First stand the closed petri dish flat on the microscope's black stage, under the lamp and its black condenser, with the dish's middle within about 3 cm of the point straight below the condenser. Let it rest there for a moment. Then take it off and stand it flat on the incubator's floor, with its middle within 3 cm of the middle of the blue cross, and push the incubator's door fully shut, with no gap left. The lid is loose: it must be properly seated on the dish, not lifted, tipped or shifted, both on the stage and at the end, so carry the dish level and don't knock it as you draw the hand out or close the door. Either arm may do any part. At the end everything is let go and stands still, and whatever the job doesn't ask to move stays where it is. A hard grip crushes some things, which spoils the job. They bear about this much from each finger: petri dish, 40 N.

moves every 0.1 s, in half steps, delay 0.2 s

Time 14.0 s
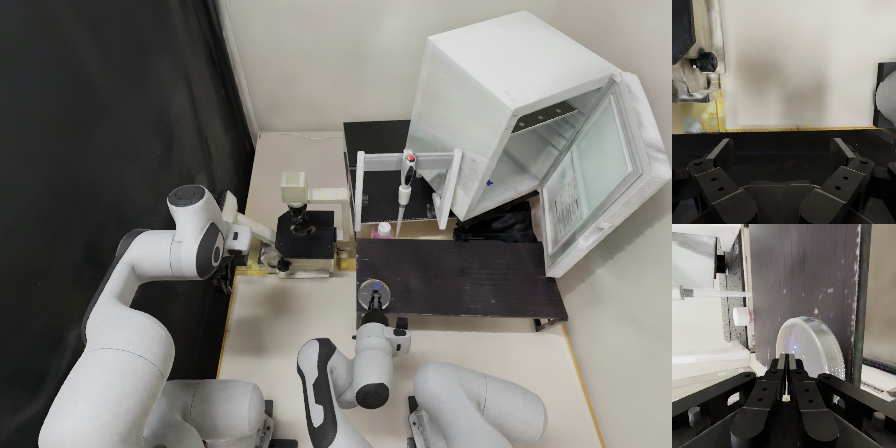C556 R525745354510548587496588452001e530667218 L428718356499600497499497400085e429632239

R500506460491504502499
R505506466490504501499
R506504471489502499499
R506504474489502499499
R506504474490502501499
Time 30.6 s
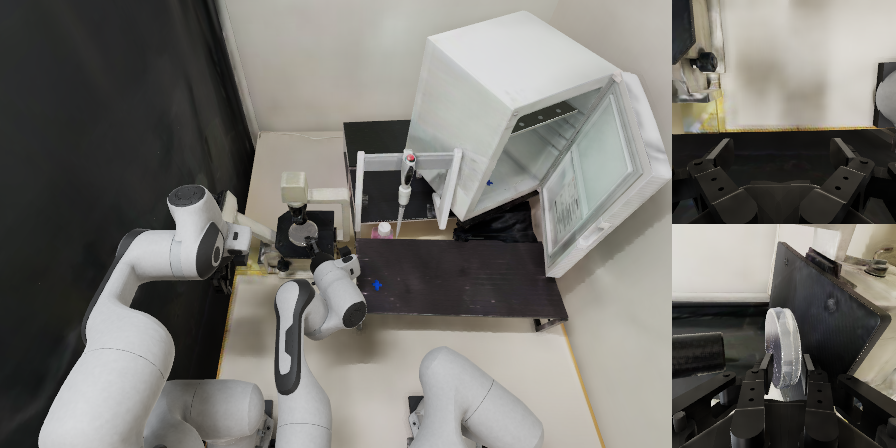C556 R476741394460540583518592464027e502700233 L428718356499600497499497400085e429632239

R519454457492498497489
R514450470485496495475
R509452479479496497484
R507466486484498500486
R505480490490500504500
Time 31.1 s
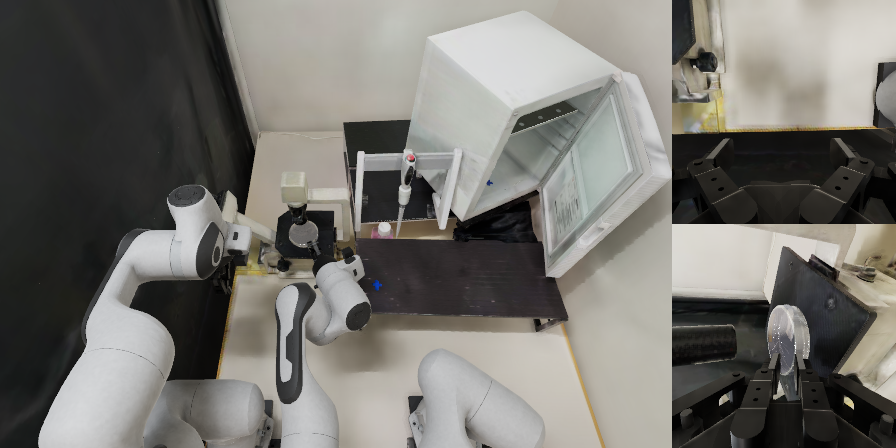C556 R478736389461546580524589461008e506693229 L428718356499600497499497400085e429632239

R503492492495500504500
R505496493
R505492496
R506490498
R503490497
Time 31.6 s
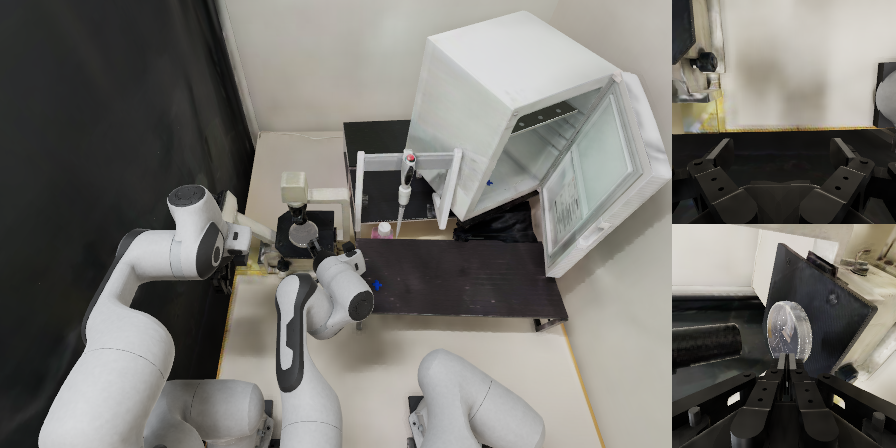C556 R478734387460551576523586454001e508681231 L428718356499600497499497400085e429632239

R503490497
R500488497
R500490497
R500492500
R501494502
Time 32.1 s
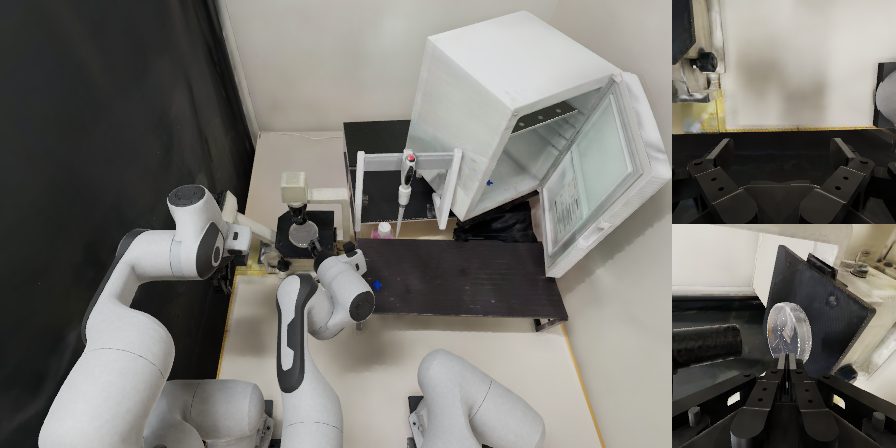C556 R479734387460551576523586454001e508681231 L428718356499600497499497400085e429632239

R503496503
R501496504
hold
hold
hold
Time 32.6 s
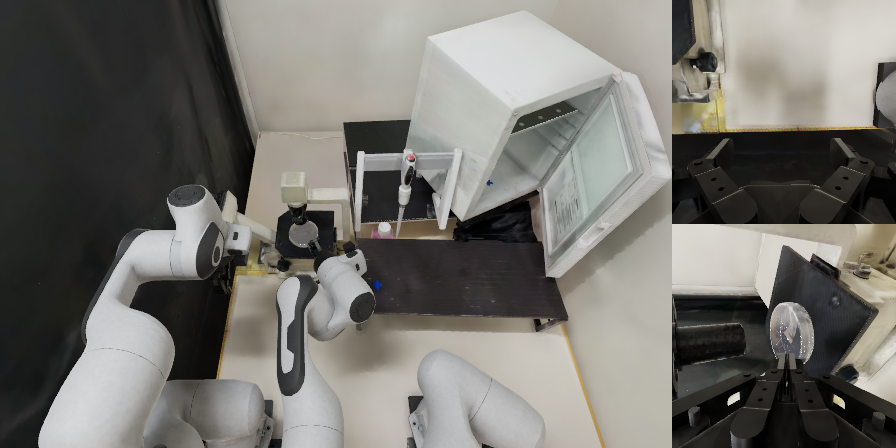C556 R479733387460550576524586456001e508682230 L428718356499600497499497400085e429632239

hold
R497504500
R497504500
R497504500
R497504500
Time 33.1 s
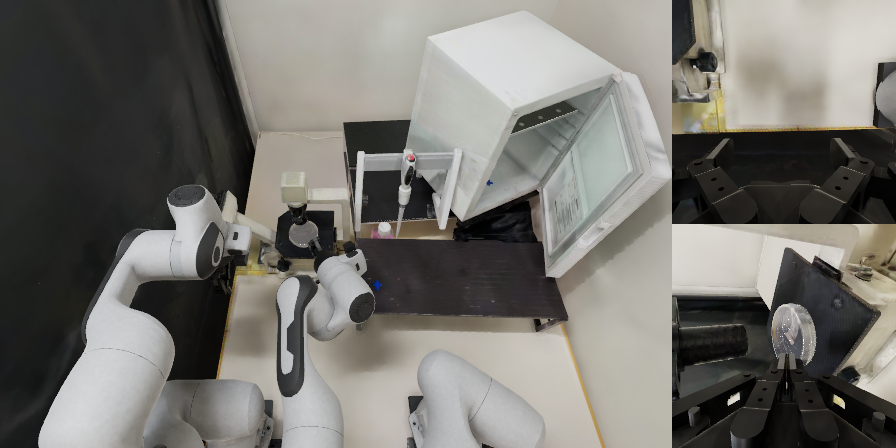C556 R479732387460550577524587456001e508683230 L428718356499600497499497400085e429632239

R497504500
R497504500
R497504500
hold
hold
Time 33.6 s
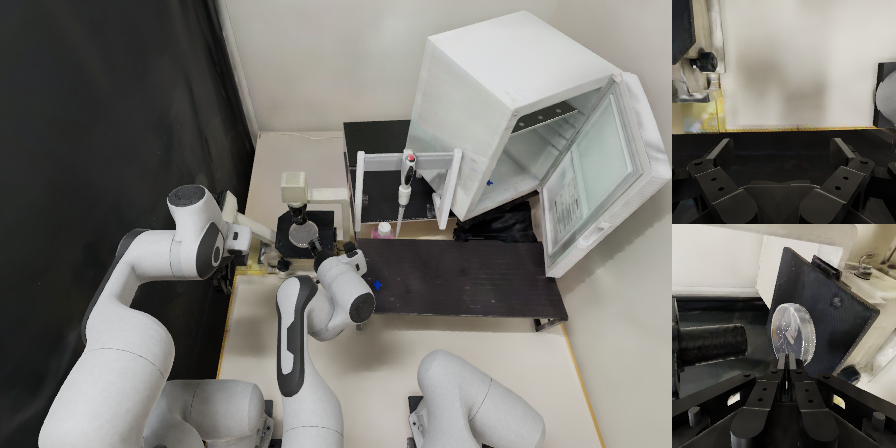C556 R479733387460550577523587456001e508683230 L428718356499600497499497400085e429632239

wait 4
R496496517
R492494531
R488492545
R486490557
R486490560
R484494558
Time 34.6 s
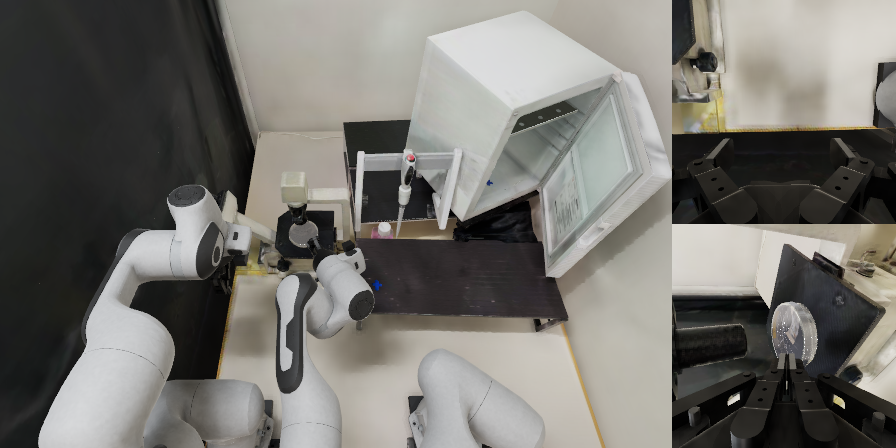C556 R478733389459550576523587455001e507683232 L428718356499600497499497400085e429632239

R483498551
R482502547
R484508540502500493499
R484510537502500493499
R488514532
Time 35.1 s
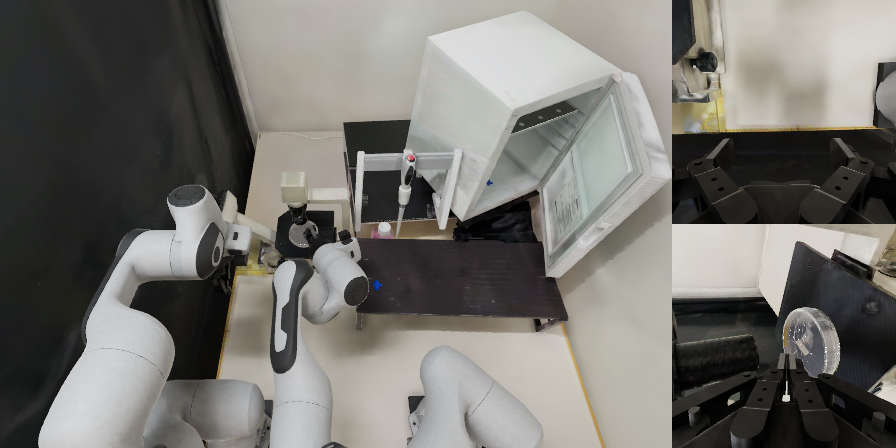C556 R475733397459550576521587455001e502684239 L428718356499600497499497400085e429632239

R489514530
R492514528
R494512526
R494506521
R496504520
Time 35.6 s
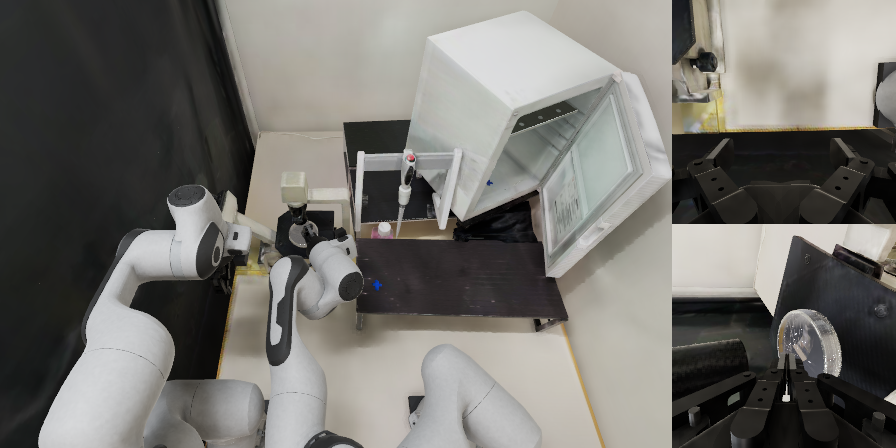C556 R473737401460551576523586454001e499686243 L428718356499600497499497400085e429632239

R494504518
R493500517
R494502518
R493504519
R494502518
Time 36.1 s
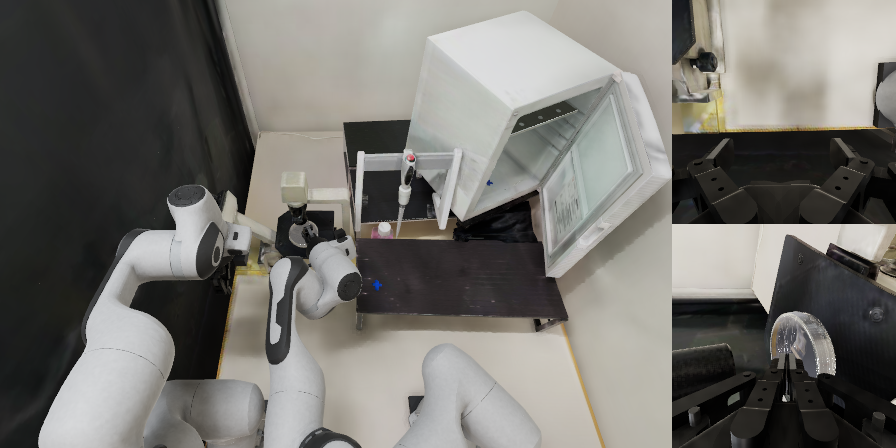C556 R473740402460551576523586454001e498689244 L428718356499600497499497400085e429632239

R495502515
R496502514
R495502512
R496502511
R496502511
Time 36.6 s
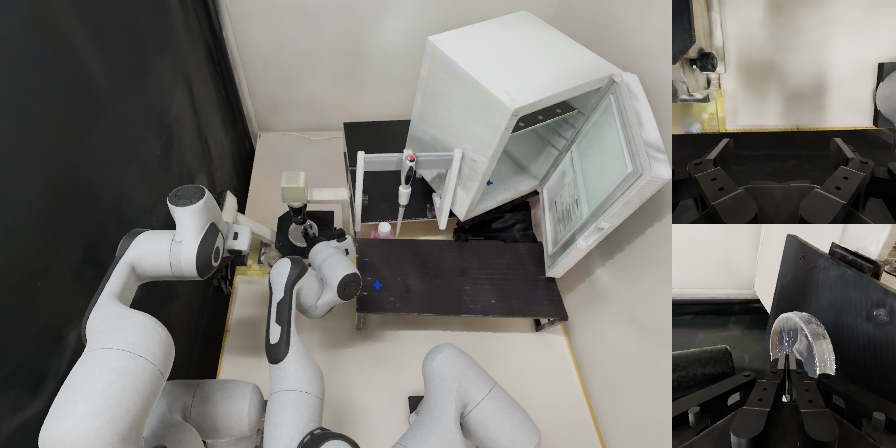C556 R472740403460550577523586455001e497690245 L428718356499600497499497400085e429632239

R496502511
R497502508
R498502504
hold
hold
hold
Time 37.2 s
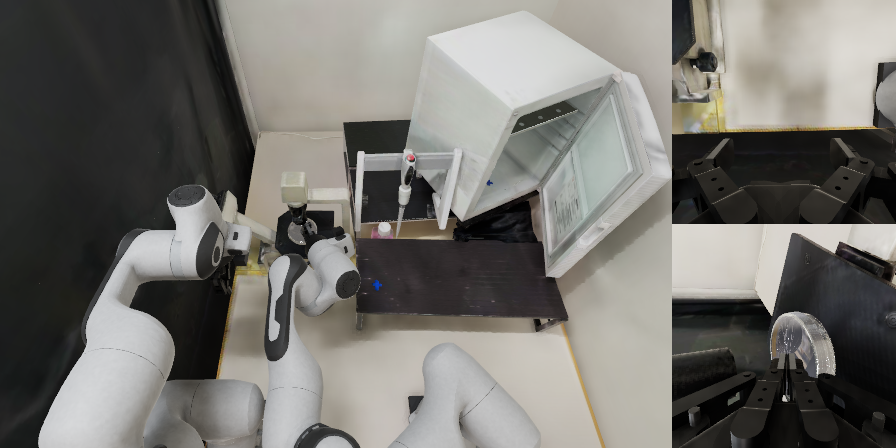C556 R472740404460550577523587456001e496690246 L428718356499600497499497400085e429632239

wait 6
R500504497
R500508497
R500508497
R500508497
R503508497
R503508497
R503508497
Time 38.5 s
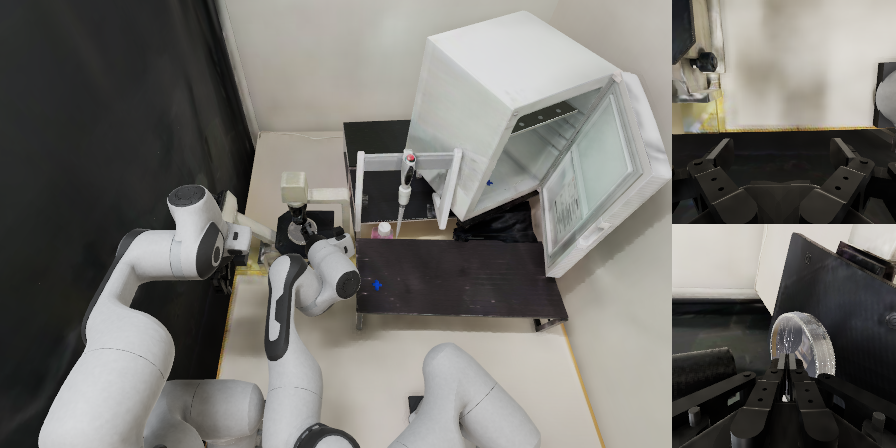C556 R472740404460550577523587456001e497690246 L428718356499600497499497400085e429632239

R503508497
R503508497
R503508497
R503508497
R503508497
R503508497
R503508497
R503508497
R507508483
R511508470
R515508456
R520508443
R523508435
R526508432
R525508447
R524508451
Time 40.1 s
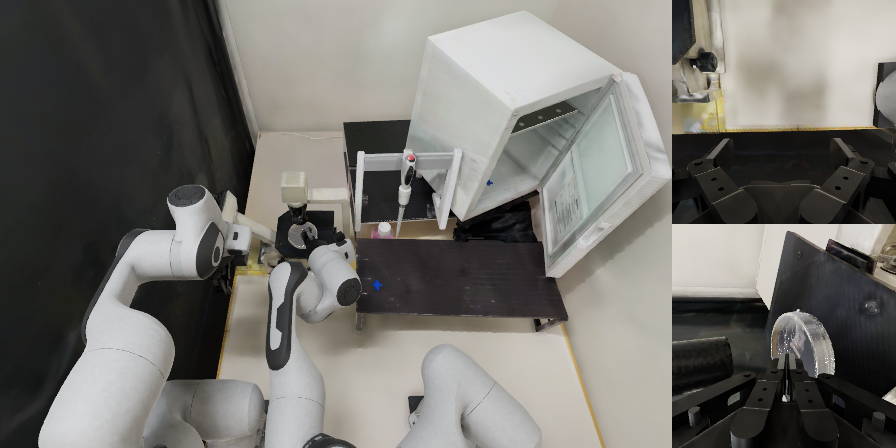C556 R472740399460549578523587457001e498691242 L428718356499600497499497400085e429632239

R523508456
R524508458
R522508465
R522506465
R521506466
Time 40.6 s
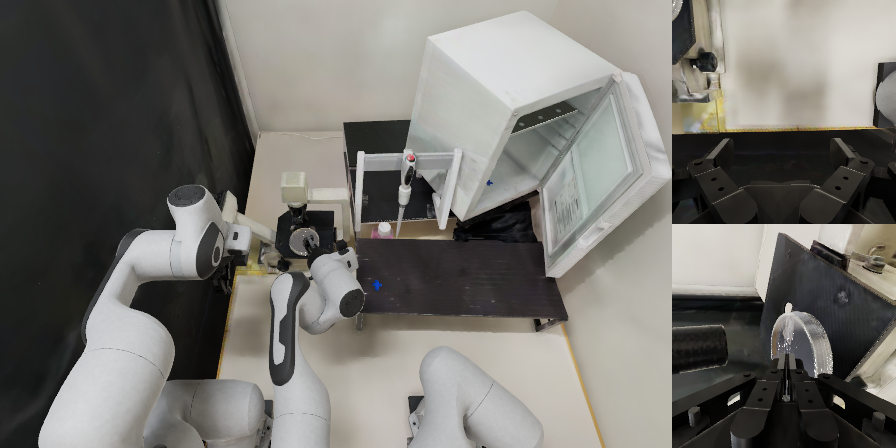C556 R474740394460549578524587458001e502691236 L428718356499600497499497400085e429632239

R520506465
R521506463494500502499
R520506465494500502499
R518506469494500502499
R516506476494500502499e517488480
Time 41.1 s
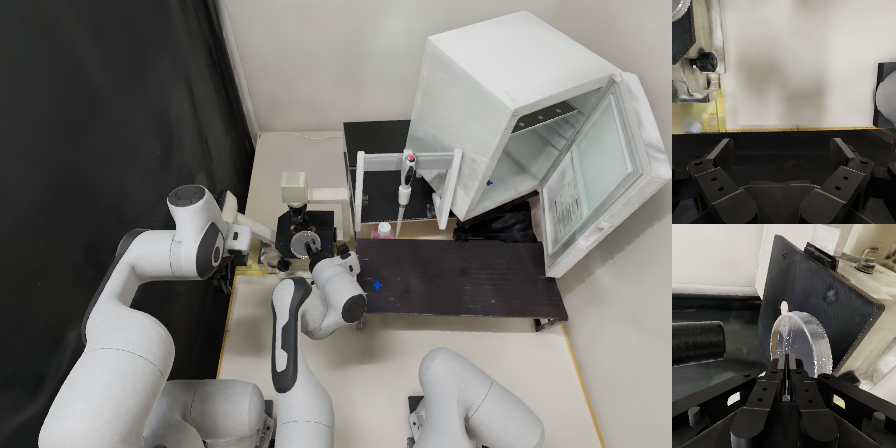C556 R475740390460549578525587458001e504691233 L428718356499600497499497400085e429632239

R514506480494502502499
R514506483494502502499
R514504483494502502499
R513504484494502502499
R510504487494500502499
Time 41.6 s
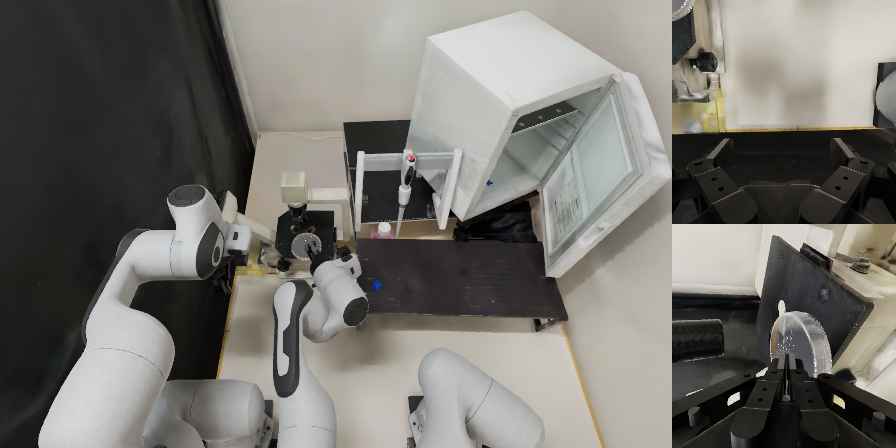C556 R476740389460549578524587458001e505690231 L428718356499600497499497400085e429632239

R508506491
R505504493
R502504496
R500504497
R500504497
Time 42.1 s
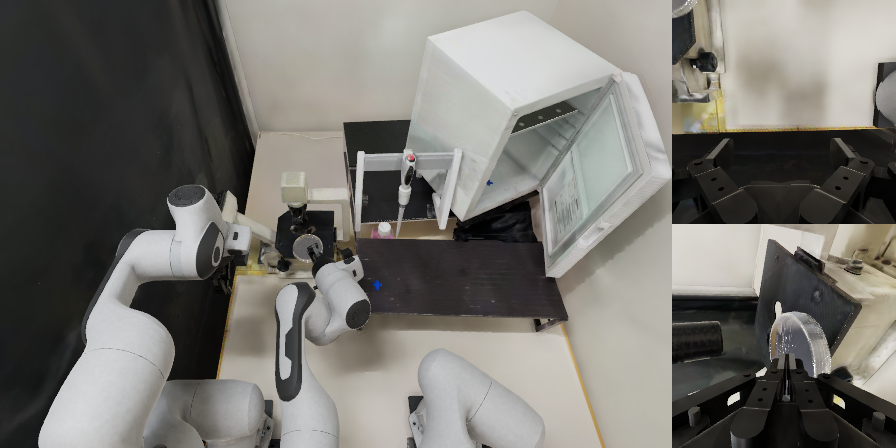C556 R477740387460549578523587457001e506690230 L428718356499600497499497400085e429632239

R499504498
R499504498
R499504498
R499504498
R499504498
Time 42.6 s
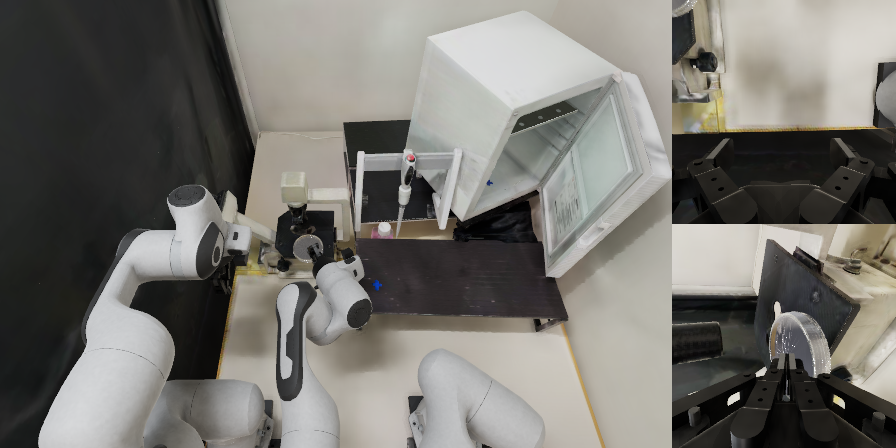C556 R478740387460549577523587456001e506690230 L428718356499600497499497400085e429632239

R499504498
R497504500
R498504501
R498504501
R498504501
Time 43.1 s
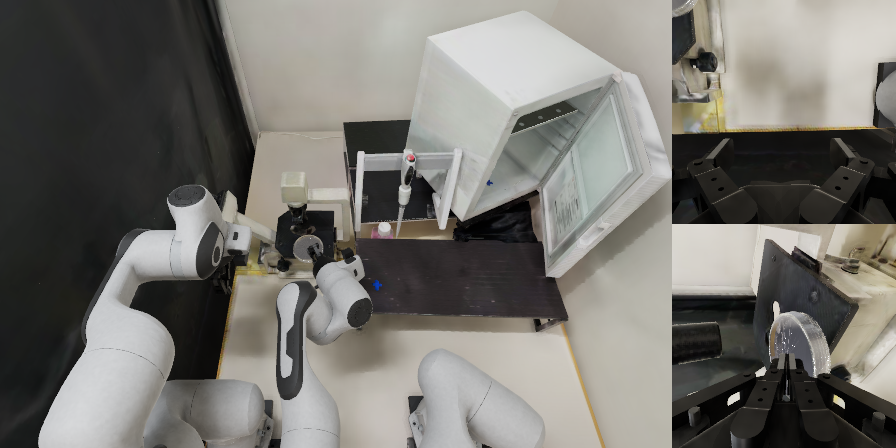C556 R478740387460550577523587456001e506688230 L428718356499600497499497400085e429632239

R498486501
R500468500
R505456485503506500499
R511446467505512503499
R515458450514518507516
R516474439519520510516
R512482453518516508515
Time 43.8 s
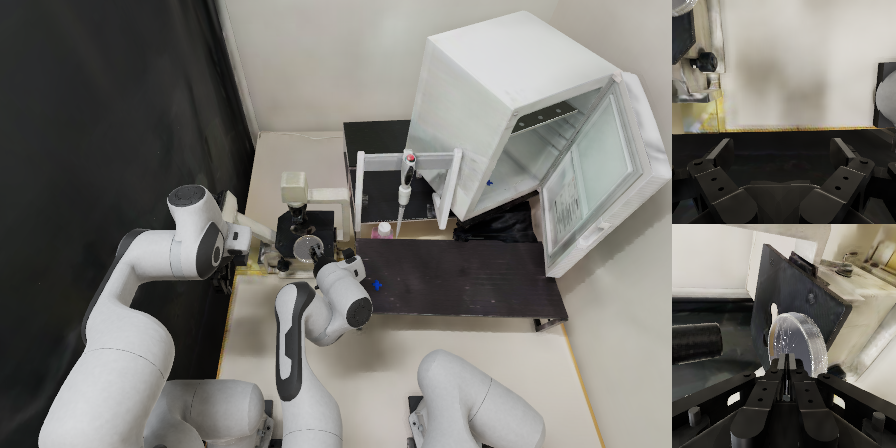C556 R479739384462552576523585453002e509685228 L428718356499600497499497400085e429632239

R509500471522512510531
R506506492525510510528
R508502509529508509526
R502492527533506508521e496660474
R497480537536506506509e496670480
